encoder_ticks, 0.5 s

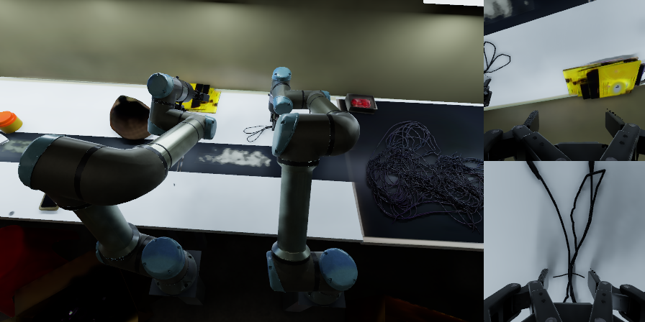R joints 93 -48 78 -121 -90 -94, 717 -94 20, -1 0 -100, -99 -13 1, 56. L joints 79 -84 115 -165 -93 4, 647 254 258, 66 -18 -73, 26 97 0, 88. Camera -199 31 1067, 55 1 -84, 6 -100 2
3101,1504,2932,677,1023,978,56,2944,1098,3360,166,989,2088,88

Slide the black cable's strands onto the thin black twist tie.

3098,1492,2934,688,1023,975,49,2944,1098,3360,166,989,2088,88
